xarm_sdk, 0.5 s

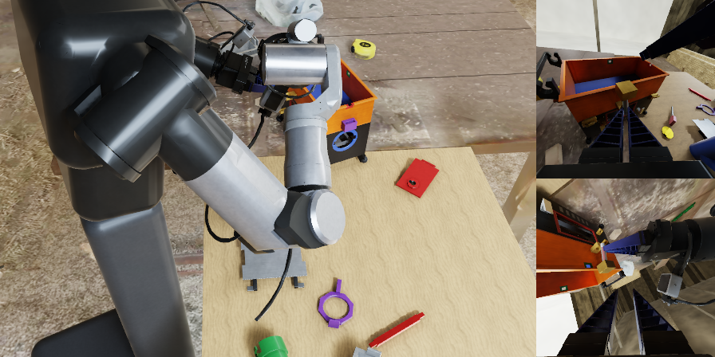R 360 119 264, 28 77 -57, -74 55 39, 29. L 365 132 167, 78 -56 -29, -54 -83 16, 9. Camera -108 -718 895, 32 61 -73, 89 -46 0
right.set_servo_cartesian([360.1, 119.0, 263.6, 145.5, 46.5, -153.5])
right.set_gripper_position(234)
left.set_servo_cartesian([364.9, 131.9, 166.9, 150.8, -70.9, -5.3])
left.set_gripper_position(75)

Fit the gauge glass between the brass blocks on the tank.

right.set_servo_cartesian([360.1, 119.1, 263.7, 145.4, 46.5, -153.6])
left.set_servo_cartesian([367.4, 131.9, 172.3, 151.6, -71.6, -6.0])
left.set_gripper_position(0)
